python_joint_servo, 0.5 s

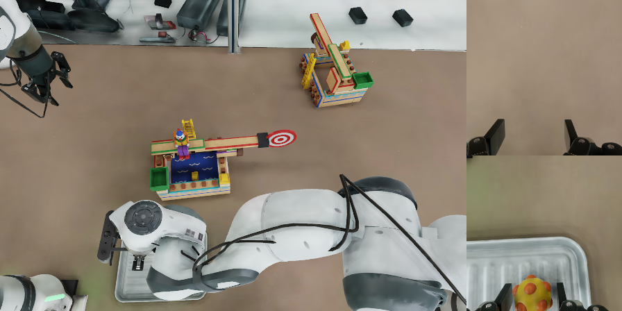R joints 69 59 12 -74 -9 148 -9, 147 271 18, -1 29 -96, 100 2 0, 49. L joints -40 3 36 -124 -1 125 -74, 538 500 242, 0 0 -100, 95 -31 0, 64. Camera 11 -1 904, 45 0 -89, 2 -100 1
right.servo_j([1.208, 1.022, 0.209, -1.297, -0.160, 2.590, -0.161])
right.gripper.move(0.049)
left.servo_j([-0.695, 0.046, 0.623, -2.158, -0.014, 2.189, -1.296])
left.gripper.move(0.064)

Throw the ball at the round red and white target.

right.servo_j([1.209, 1.022, 0.208, -1.294, -0.160, 2.590, -0.161])
right.gripper.move(0.050)
left.servo_j([-0.695, 0.039, 0.623, -2.164, -0.014, 2.191, -1.298])
